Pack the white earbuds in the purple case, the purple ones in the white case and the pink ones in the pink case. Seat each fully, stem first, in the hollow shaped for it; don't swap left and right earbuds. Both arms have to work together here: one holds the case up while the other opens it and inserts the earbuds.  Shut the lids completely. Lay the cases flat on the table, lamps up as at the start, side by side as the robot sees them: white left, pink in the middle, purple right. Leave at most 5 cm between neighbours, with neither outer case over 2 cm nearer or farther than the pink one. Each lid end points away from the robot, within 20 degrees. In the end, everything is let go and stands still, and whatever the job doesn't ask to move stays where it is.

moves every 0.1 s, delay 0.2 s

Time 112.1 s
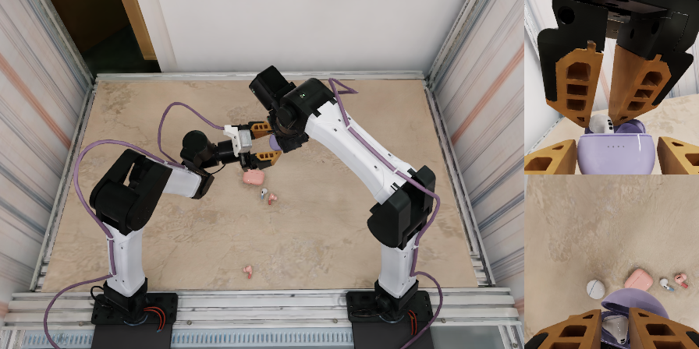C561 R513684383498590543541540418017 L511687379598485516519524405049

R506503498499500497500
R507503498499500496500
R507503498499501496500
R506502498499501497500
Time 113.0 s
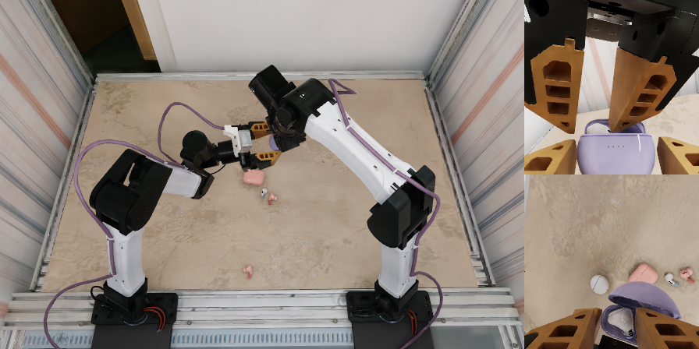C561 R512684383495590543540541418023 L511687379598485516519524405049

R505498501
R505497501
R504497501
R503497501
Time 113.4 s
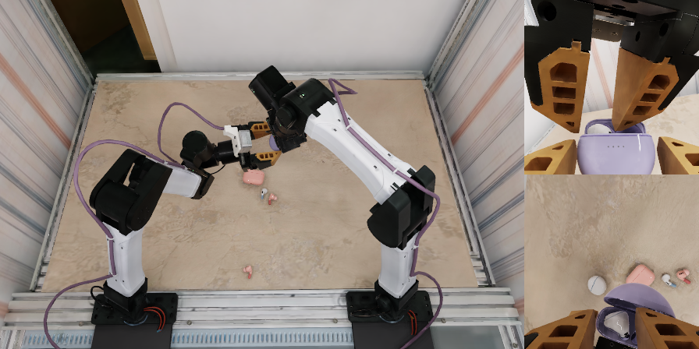C561 R512685383496590543541540418023 L511687379598485516519525405049

R502497502
R501498501
hold
hold
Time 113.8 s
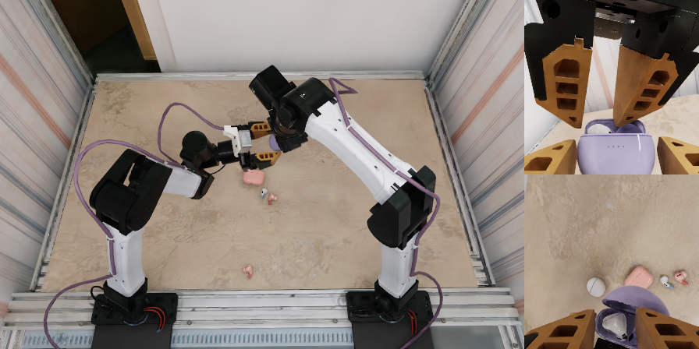C561 R513684383497590543541540418023 L511687379597484516519525405049

hold
R504484497503499503500
R508468494507499505500
R515473492504490501504
R522483492501481496500
R528515494493467488500 L487493500501495501490
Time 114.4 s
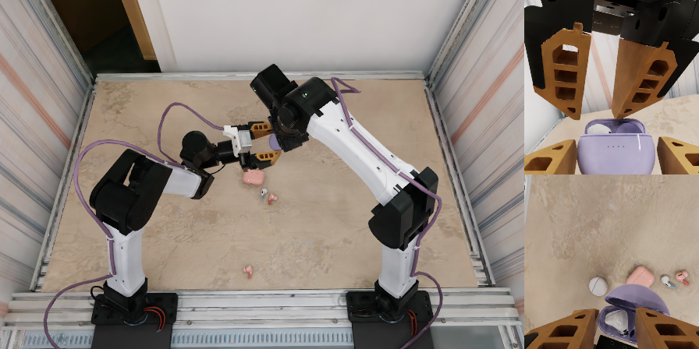C561 R514681382496589545541542419024 L511687379597484516520525405049

R530546493485455481500 L473485500503491502490
R514573490477444479500 L452492501501484505490
R495583490474437483500 L436501507500477508490
R467579492477438490500 L429521506495473511490
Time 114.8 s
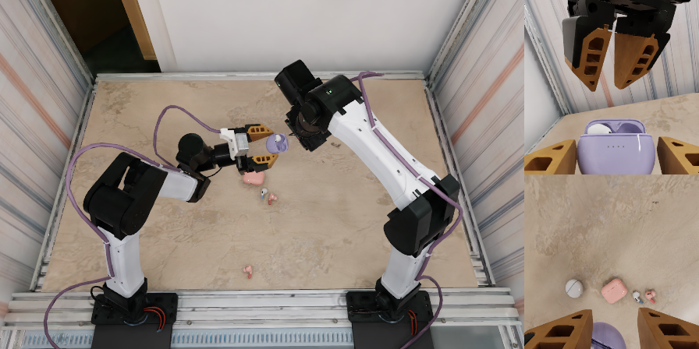C561 R525684381497593538566530431026 L507685376597485518522526406049

R450575492479441494500 L430535503492472513490
R443566488483449499500 L441539499491476513490
R439557484486454502500 L449537497492479512490
R444546483489462504500 L463531498494484510490
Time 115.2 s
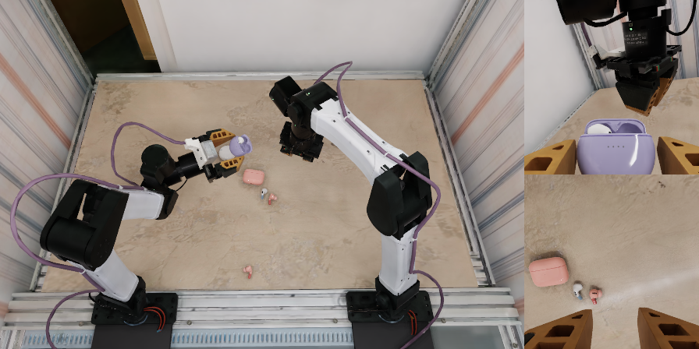C561 R521707379500599512596504472026 L485687374591494542542527413049

R452540484490468505500 L471527498494488508490
R465532487491477505500 L483523501494492506490
R473526488492482504500 L489521504494495505490
R483521489493489503500 L494516504495497504490
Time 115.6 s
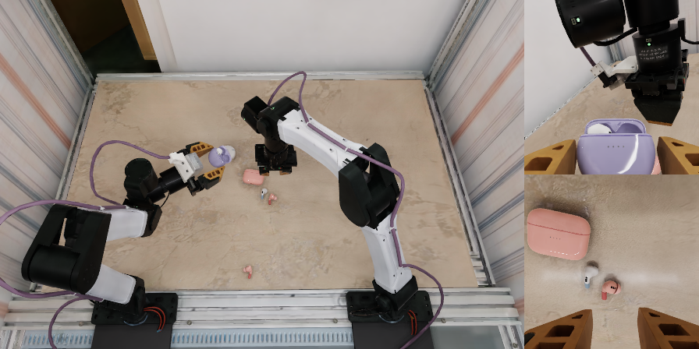C561 R507721374499600501600501509026 L474695372583503555552527419049

R490520487493493502500 L495513504496497503490
R492517488494496502500 L495511504497497502490
R493516489494497502500 L495509504497497502490
R493516489494497502500 L496509503497498502490
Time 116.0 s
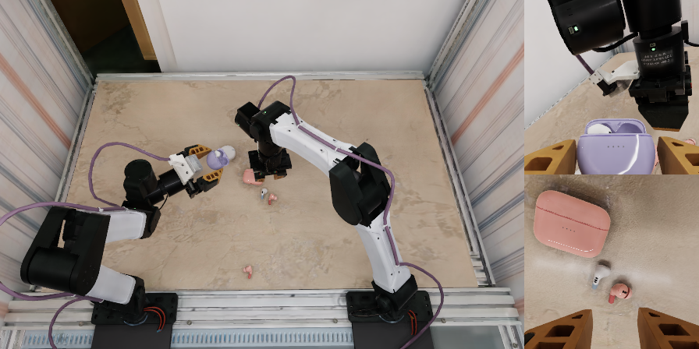C561 R504725373499600497598501518026 L473697372582506557553527420049

R493516488494497502500 L496509503497498501490
R494516489494498501500 L496508503497498501490
R494516489494498501500 L497507502
R495514490495498501500 L499506501
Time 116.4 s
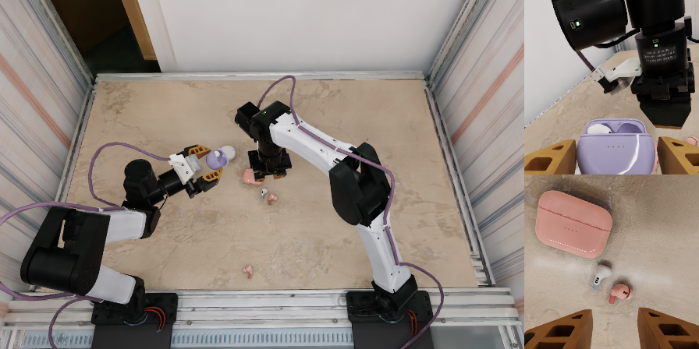C561 R504725373499600497598502519026 L472698372581507558554527420049

R496510493496499501500 L500505500
R498504496 L500504500
L500503500
hold
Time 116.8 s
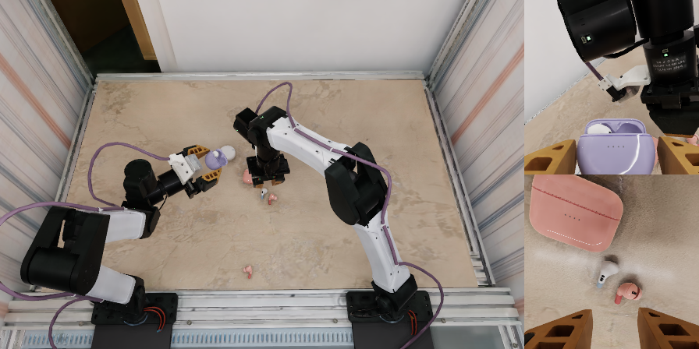C561 R503729370498600492598503521026 L472699373581508558555526420049

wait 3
R498508504
R496517508501503500500
R495524509
R496527508500503499500
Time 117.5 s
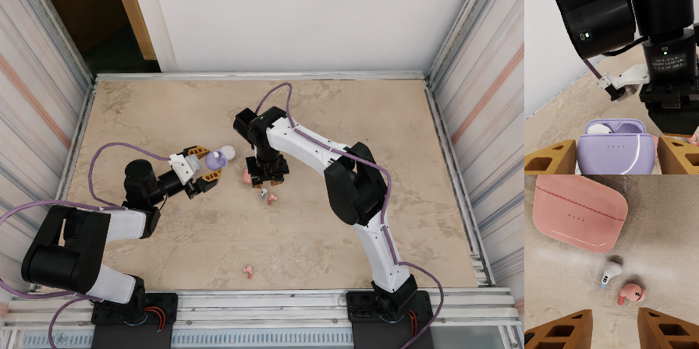C561 R502729370497600492598504521026 L472699373581509558555525420049

R498523505499503498500
R499519504499503498500
R500513503499503499500
R500509504
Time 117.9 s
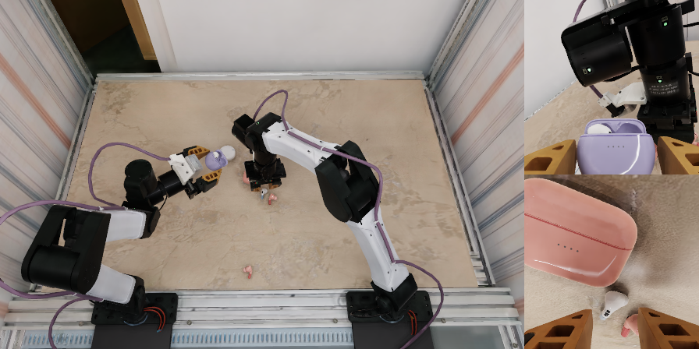C561 R501737372499600491598503521026 L472699373581509558555525420049

R500505504
R500504503
R501503502
R502503501
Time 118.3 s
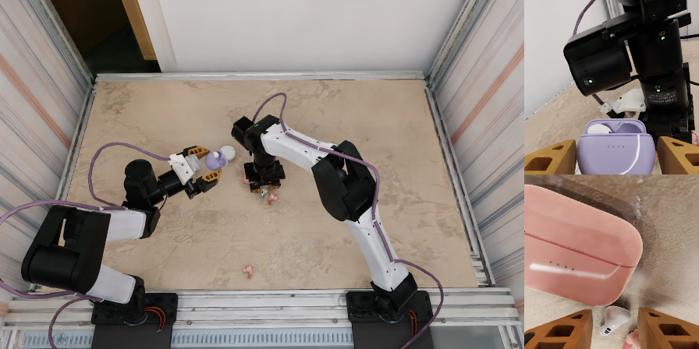C561 R501740372499600490598503521026 L472699373581509558555525420049

R502503501
R502503501
R502502501
R502502501
R501501500
R501500500
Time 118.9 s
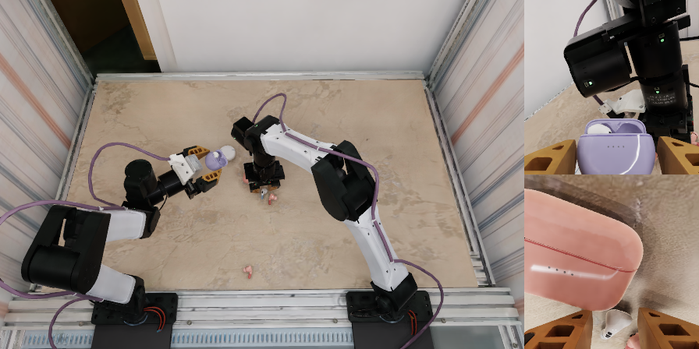C561 R500740372499600490598503519026 L472699373581509558555525420049

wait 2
R501500501
R501500503
R501500502500499500495
R501499502500499500495
R500498502501499500491
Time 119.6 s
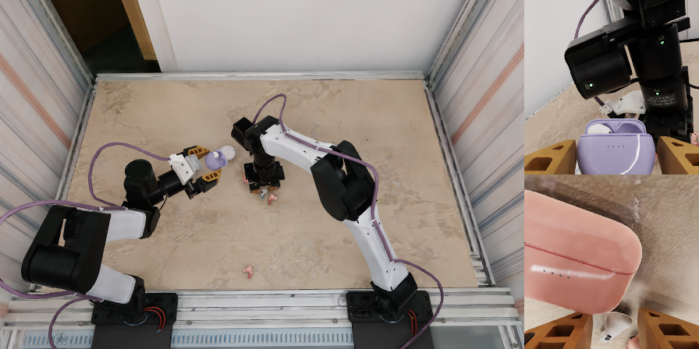C561 R501741372499600490598503518026 L472699373581509558555525420049

R500498502501499500491
R500498502501499500491
R500498502501499500492
R500498502501499500495
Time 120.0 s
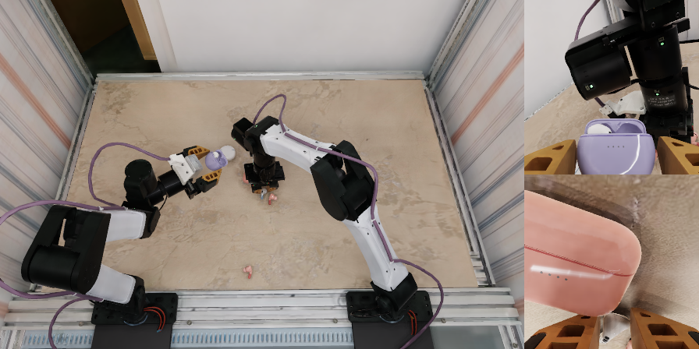C561 R501741372499599490598503518016 L472699373581509558555525420049

R500498502501500500495
R500498502501500500506
R500498502
R500498502
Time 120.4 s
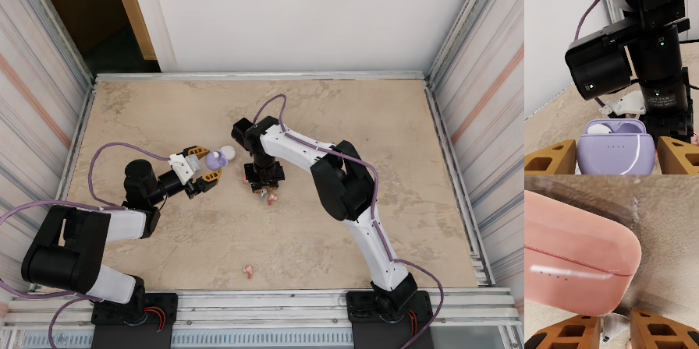C561 R501741372499599490598503518016 L472699373581509558555525420049

R500498502
R499498502
R499498501
R499498501
R499498501
R499499501
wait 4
R498478502503500503500
R497458504506500506500
R501438510510504508500
R505420515513507510500
R523415524515518508500 L510491512503500499490
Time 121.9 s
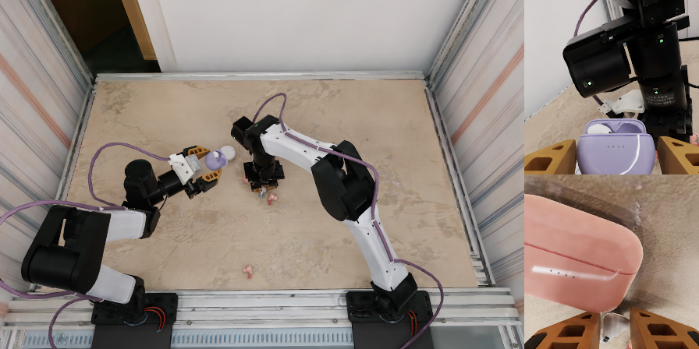C561 R500738373497600492598504518016 L472699373581509558555525420049

R540422530514528504500 L520483524507499499490
R557433529512536500500 L539478539510498497490
R564440527511540499500 L554471547513498496490
R567442519511541499500 L566474546513496493490
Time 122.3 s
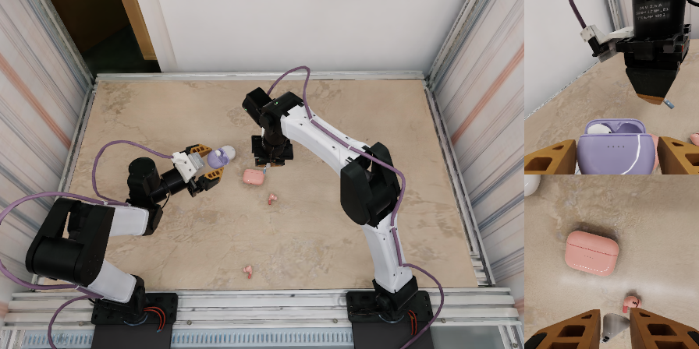C561 R505715382487599508599512504016 L474700376580509559555525421049

R567438515512541500500 L570477543513494491490
R567436511514541500500 L575483535512493489490
R567437508514541501500 L577485529511492487490
R558453502510537499500 L575489518509492485490
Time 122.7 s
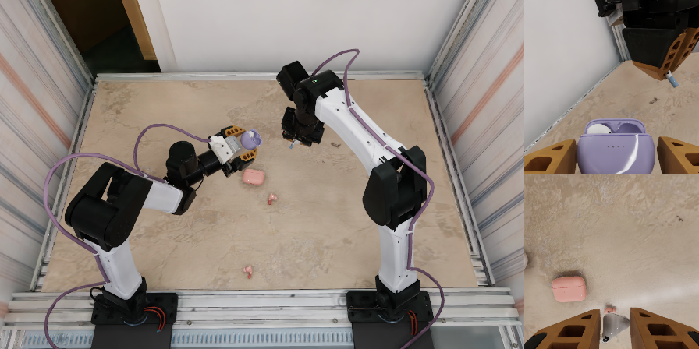C561 R524700391493597521593514466016 L497699389581501558555532423049

R548469499505532497500 L573491509508492484490
R537483497501526496500 L562492501507493484490
R530491496499521496500 L551493498505493484490
R520502497496515495500 L536491497504494486490
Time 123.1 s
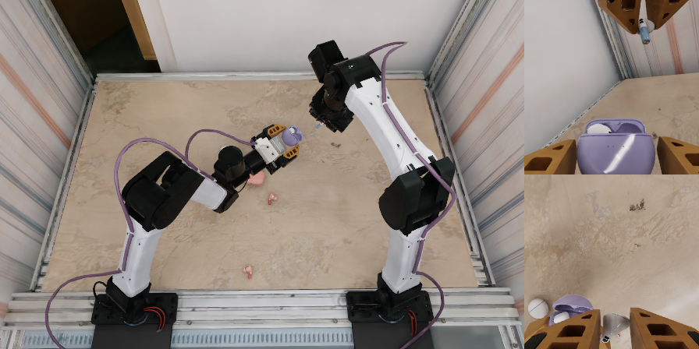C561 R540687394501595531576519438016 L523703393579490560560532427049

R512511497494510494500 L527490498503494487490
R504522498491506493500 L513492498502496491490
R500528496489505492500 L505497498500497495490
R500530494490504493500 L501496499500498496490
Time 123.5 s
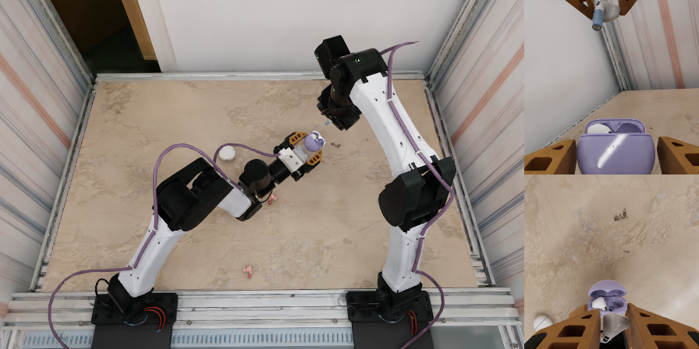C561 R544686394507596528568516429016 L535706391576482563565530430049

R501530492491503493500 L502496498499499497490
R501521491494502494500 L503497497499500497490
R501516492496501495500 L503498497
R501512494497501496500 L504498497
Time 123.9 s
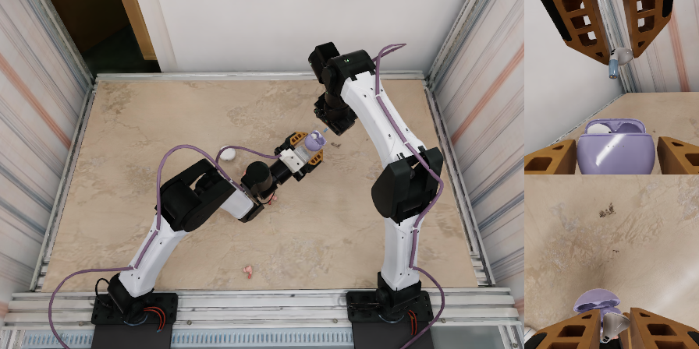C561 R544694394511597519566507426016 L535705391574481565567529432049

R501510495498501496500 L504498497
R501508496499501496500 L504498497
R501508497499501496500 L504499497
R500506498499500497500 L503499498
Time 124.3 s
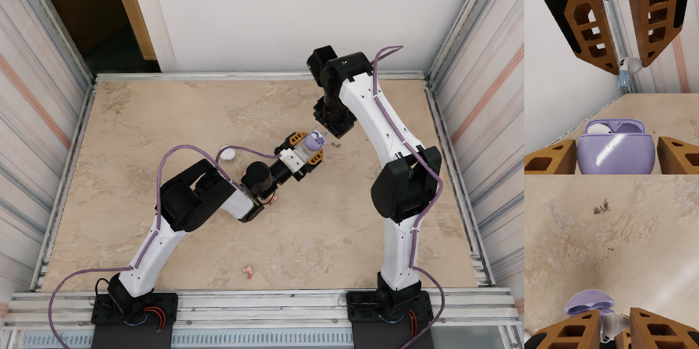C561 R545696393512598517566505425016 L535705391573480565568527432049

R500502500
hold
R500502501
R500502500 L500498501
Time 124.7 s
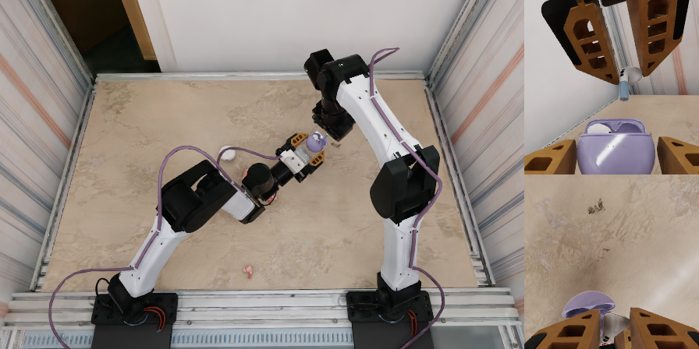C561 R545697392515598516566503425016 L536705390574480565568526431049

L500497501
L500497501
L500497501
L500498501
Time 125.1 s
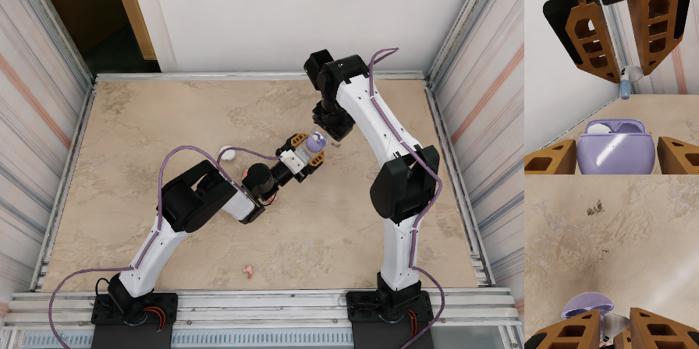C561 R545697392515597516566502425016 L536706390574480565568526431049

L500498501
L500498501
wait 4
R498506500499500502500
R497511500498500504500
R495515500497500505500
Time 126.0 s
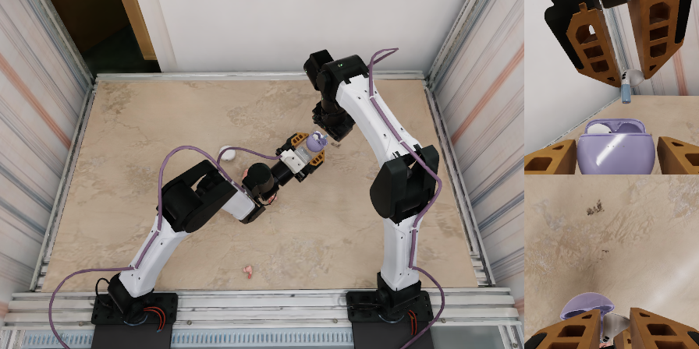C561 R545698392515598516566502425016 L536705390574480565568526431049

R494515500497501507500
R493511501498501507500
R493509499498501505500
R494505500499501504500
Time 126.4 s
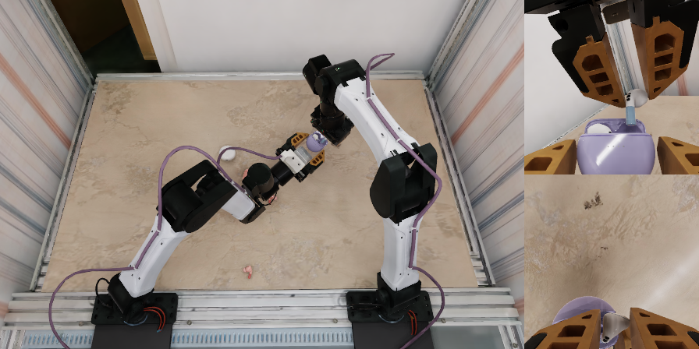C561 R544702392514598513566501425016 L536705390574480565568526431049

R497503500499501503500
R497502499499501503500
R497501499499501503500
R498501499499501503500
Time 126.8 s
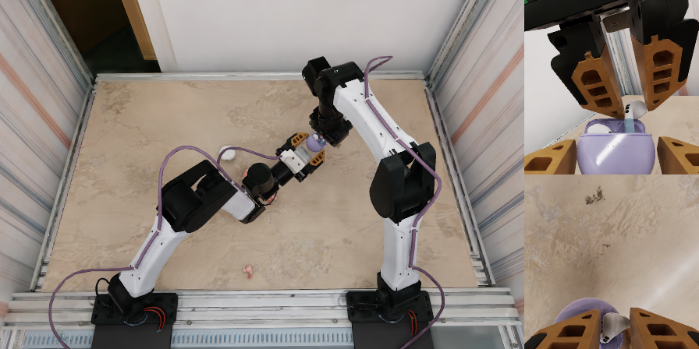C561 R543703392512598513566502425016 L536705390574480565568526431049

R498501499499501503500
R498501499
hold
hold
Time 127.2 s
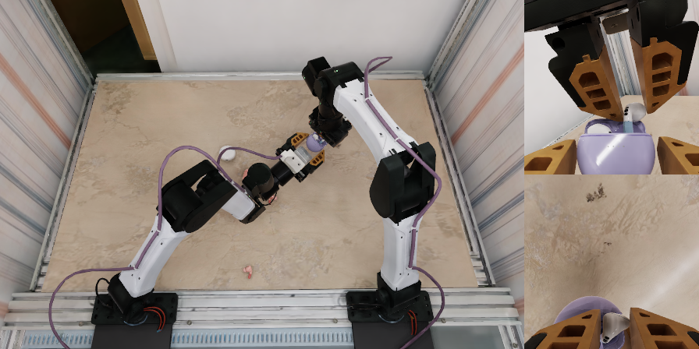C561 R542704392511599513566502425016 L536705390574480565568526431049

hold
hold
hold
R498498500
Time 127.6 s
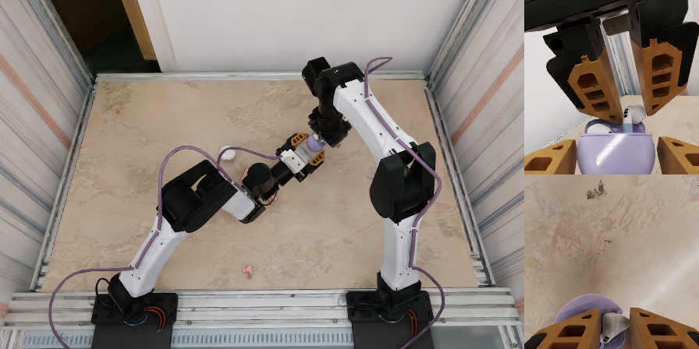C561 R542704392510599512566503425016 L536705390574480565568526431049

R497497500501500501500
R496496500
R496495501
R496495501
R496495501
R496495501
R497495501
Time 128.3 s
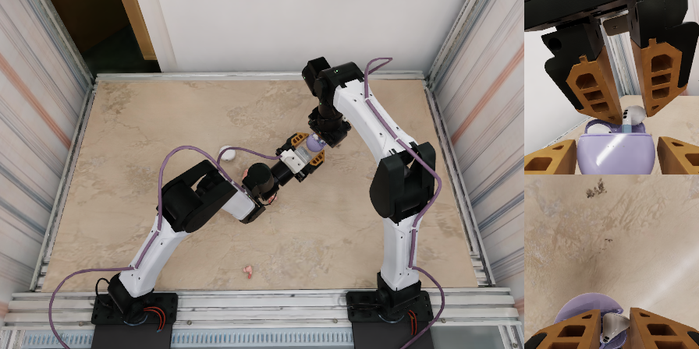C561 R542704392509599512565503424016 L536705390574480565568526431049

R497495501
R497495501
R498496501
R499497500
hold
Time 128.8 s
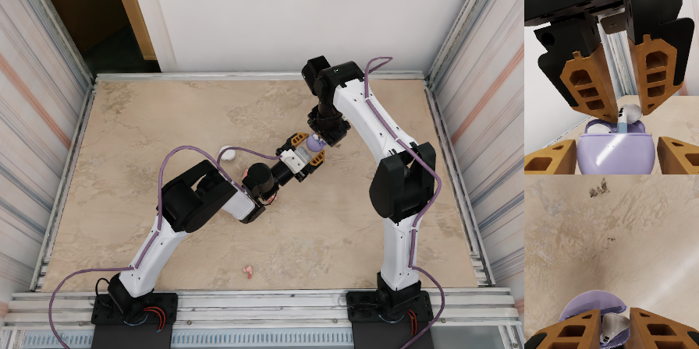C561 R541703392508599513565504424016 L536705390573480565568526431049

hold
hold
hold
R499500499
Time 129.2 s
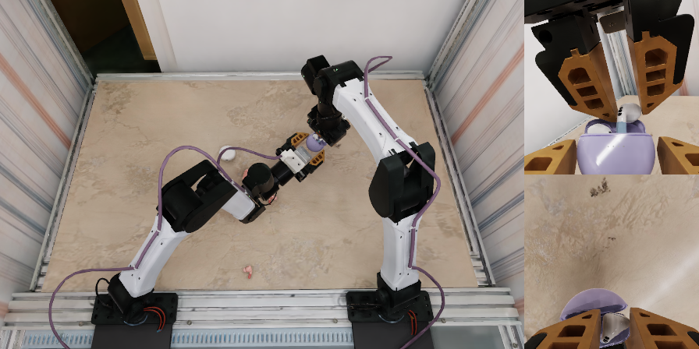C561 R541703392509599513565504424016 L536705390573479565568526431049

R497501499
R497503499
R496504498
R496506497
R496508496
R496508496
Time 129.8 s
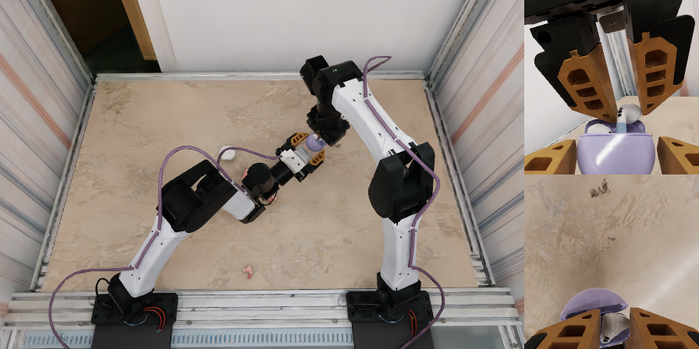C561 R541703392510599513565504424016 L536705390573479565568526432049

R497506497
R498504497
R498504497
R498504497
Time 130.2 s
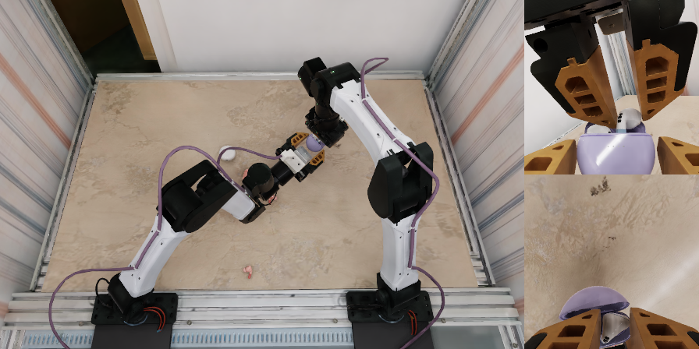C561 R540704392510599513565504424016 L536705391573480565568526432049

R498504497
R498503497
R498501497 L500497499
R498499497 L499495499
R498498497 L499494499502500498490
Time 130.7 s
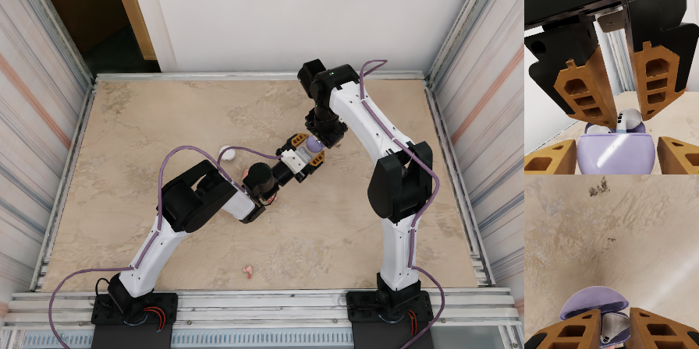C561 R540705392511599513565503424016 L536707391574482565568526431049

R499498497 L499494499502500498490
R499498497 L499494499502500498490
R499498497 L499494499
R499499497 L499495499
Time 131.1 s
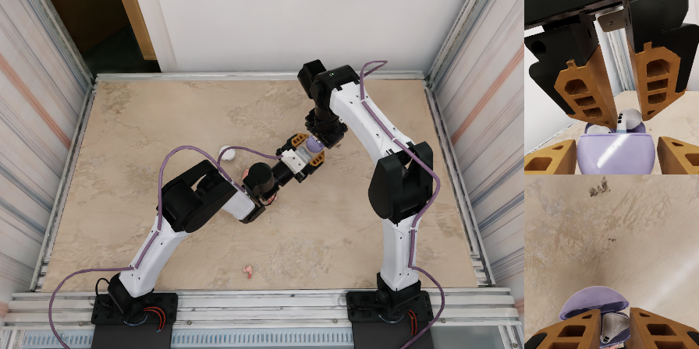C561 R540705392510598514565504424016 L536707391574482565568526431049

R499500497 L500496499
R499501498 L499497500
R500501498 L499498500
R500501498 L500498500
